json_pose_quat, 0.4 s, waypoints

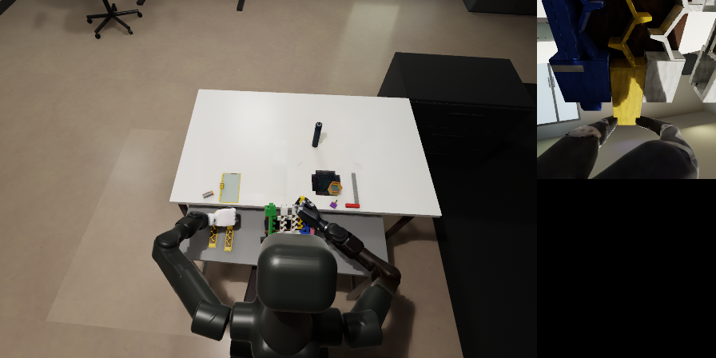R 522 -72 147, 97 19 -17, -18 98 8, 19, tips -10 89 172, -11 129 185, -17 88 124, -37 96 123, -56 103 119. L 488 261 -32, 56 -2 -83, -2 -100 1, 33, tips -10 93 166, -12 151 169, 6 108 114, 22 106 114, 43 109 112. Camera -90 49 1281, 53 3 -85, 6 -100 1
{"right": {"position": [0.522, -0.072, 0.147], "rotation": [0.638, -0.043, 0.763, 0.090], "gripper": 0.019, "thumb": [-0.010, 0.089, 0.172], "index": [-0.011, 0.129, 0.185], "middle": [-0.017, 0.088, 0.124], "ring": [-0.037, 0.096, 0.123], "little": [-0.056, 0.103, 0.119]}, "left": {"position": [0.488, 0.261, -0.032], "rotation": [0.007, 0.956, -0.008, 0.294], "gripper": 0.033, "thumb": [-0.010, 0.093, 0.166], "index": [-0.012, 0.151, 0.169], "middle": [0.006, 0.108, 0.114], "ring": [0.022, 0.106, 0.114], "little": [0.043, 0.109, 0.112]}}

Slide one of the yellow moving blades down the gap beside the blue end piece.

{"right": {"position": [0.518, -0.072, 0.139], "rotation": [0.638, -0.047, 0.763, 0.090], "gripper": 0.000, "thumb": [-0.010, 0.088, 0.172]}, "left": {"rotation": [0.008, 0.956, -0.009, 0.294], "gripper": 0.038, "thumb": [-0.010, 0.094, 0.166]}}
